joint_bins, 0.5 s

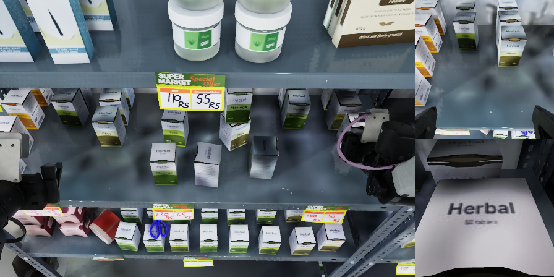R joints -4 113 33 56 0 -1, 442 -339 52, 91 -6 -42, -5 -100 2, 54. L joints 27 32 21 -20 23 13, 247 363 178, 88 1 -47, 2 -100 0, 77. Camera -82 34 672, 63 1 -77, 1 -100 0

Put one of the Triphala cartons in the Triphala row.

128 129 128 130 129 129 121 129 128 128 128 129 128 223
